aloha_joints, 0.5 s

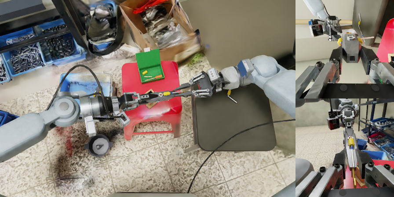R joints 45 34 -104 87 95 28 -76, 406 -89 575, -22 97 -12, 97 23 0, 19. L joints 141 19 -90 -122 16 -24 -7, 390 -9 567, 22 -95 -21, -5 21 -98, 29. Camera 154 3 1285, 31 1 -95, 0 -100 -1
[2.461, 0.333, -1.573, -2.128, 0.282, -0.413, -0.127, 0.29, 0.781, 0.594, -1.812, 1.520, 1.662, 0.484, -1.328, 0.19]

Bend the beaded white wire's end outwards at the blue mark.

[2.460, 0.334, -1.573, -2.129, 0.282, -0.414, -0.128, 0.00, 0.742, 0.596, -1.792, 1.499, 1.679, 0.492, -1.348, 0.00]
